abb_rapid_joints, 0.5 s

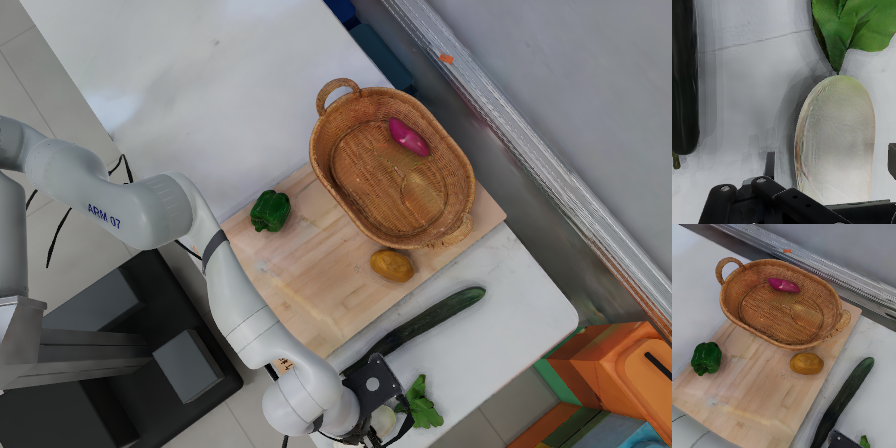R joints -143 -122 -29 -37 136 67 267, 562 -463 35, 22 -27 -94, 41 -85 34, 80. Camera 531 -313 1102, 4 23 -97, 99 -16 0
MoveAbsJ [-143.3,-122.3,-29.1,-36.9,135.9,67.0,267.0], vmax, fine, tool0;
g_MoveTo 80.3;

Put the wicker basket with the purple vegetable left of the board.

MoveAbsJ [-142.5,-122.4,-28.5,-35.5,136.4,68.7,266.5], vmax, fine, tool0;
g_MoveTo 80.9;
